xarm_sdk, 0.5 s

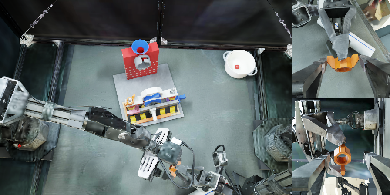R -113 -64 169, 40 90 16, 0 17 -98, 50. L -113 -58 180, -35 -68 -64, -92 38 9, 49. Camera -180 24 943, 36 2 -93, 5 -100 0
right.set_servo_cartesian([-112.7, -64.5, 168.6, -80.9, 4.2, -23.2])
right.set_gripper_position(715)
left.set_servo_cartesian([-113.0, -58.0, 180.2, 171.7, -49.6, -106.1])
left.set_gripper_position(695)

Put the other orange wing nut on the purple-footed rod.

right.set_servo_cartesian([-114.6, -61.9, 175.2, -80.6, 5.4, -23.2])
right.set_gripper_position(712)
left.set_servo_cartesian([-113.0, -57.8, 180.4, 171.8, -49.7, -106.2])
left.set_gripper_position(102)
